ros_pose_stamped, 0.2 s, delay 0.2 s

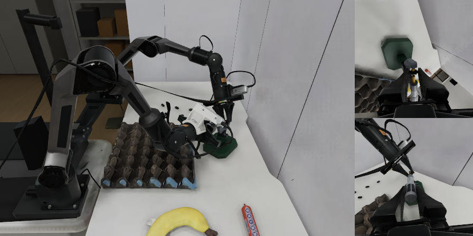R 418 -97 149, 66 69 -31, 68 -72 -15, 24. L 494 -13 118, 17 -54 -82, 73 -49 47, 21. Camera 285 -711 598, 3 83 -56, 100 -3 0
right_pose: {position: {x: 0.4182, y: -0.0968, z: 0.1492}, orientation: {x: -0.767, y: -0.259, z: -0.519, w: 0.273}}
right_gripper: {position: 0.0239}
left_pose: {position: {x: 0.4942, y: -0.0129, z: 0.1185}, orientation: {x: 0.862, y: 0.411, z: -0.040, w: 0.294}}
left_gripper: {position: 0.0205}

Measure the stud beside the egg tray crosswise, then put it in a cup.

right_pose: {position: {x: 0.4177, y: -0.0965, z: 0.1491}, orientation: {x: -0.522, y: -0.616, z: -0.588, w: -0.039}}
right_gripper: {position: 0.0174}
left_pose: {position: {x: 0.4944, y: -0.0128, z: 0.1187}, orientation: {x: 0.862, y: 0.411, z: -0.039, w: 0.294}}
left_gripper: {position: 0.0102}
